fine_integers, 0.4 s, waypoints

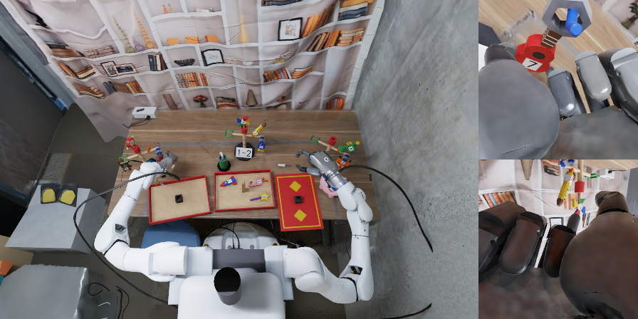R 462 -279 327, 39 65 -65, -86 1 -51, 31, tips -38 -144 234, -36 -183 233, -9 -140 134, 11 -142 126, 27 -153 114. L 598 418 114, 71 56 -42, 42 -82 -39, 52, tips -45 139 230, -44 201 230, -13 148 138, 9 151 137, 24 157 120. Camera -110 -33 1416, 47 2 -88, 0 -100 -2
46155,-27932,32704,-17638,14446,1518,3092,-3812,-14405,23356,-3631,-18292,23331,-869,-14022,13437,1111,-14216,12612,2715,-15264,11372,59780,41785,11372,-22372,-2502,-12203,5159,-4516,13929,22965,-4446,20077,23009,-1308,14846,13842,904,15052,13717,2402,15733,11953

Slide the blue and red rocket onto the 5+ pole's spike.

46151,-27942,32712,-17638,14447,1518,3277,-3802,-14428,23352,-3613,-18234,23316,-870,-14023,13437,1112,-14215,12613,2715,-15265,11371,59849,41702,11646,-22390,-2504,-12198,5724,-4571,13817,22978,-4490,20197,23016,-1308,14846,13843,904,15052,13716,2402,15733,11953
